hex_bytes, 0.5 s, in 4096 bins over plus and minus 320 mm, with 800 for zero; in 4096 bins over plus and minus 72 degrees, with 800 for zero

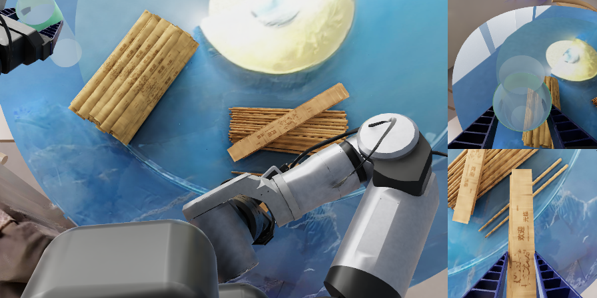R 60 1003 131, 27 92 29, 71 1 -71, 38. L -303 784 427, 35 56 75, 90 0 -43, 61. Camera 1084, 0 97 24, 100 0 0

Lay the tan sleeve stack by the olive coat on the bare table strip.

7EEA268D76AB84EA90C14800800800800800800908
